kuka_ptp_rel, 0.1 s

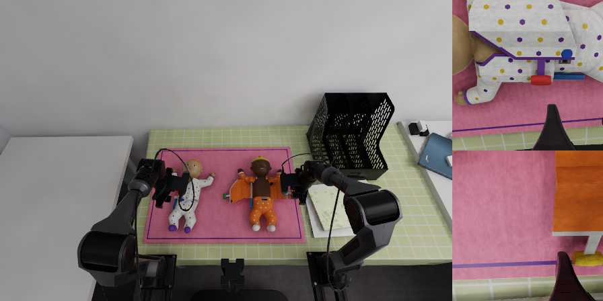R joints 11 98 -48 10 41 -83, 271 -225 33, 2 10 -99, 100 -6 2, 33. L joints -8 83 -52 -1 63 91, 242 262 120, 2 0 -100, -99 15 -2, 40. Camera -85 37 934, 53 1 -85, -2 -100 -2

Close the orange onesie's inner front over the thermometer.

R: PTP_REL {A1 0.44, A2 -0.13, A3 0.14, A4 -0.02, A5 0.00, A6 0.46}
R: GRIP(20.7)
L: GRIP(40.5)
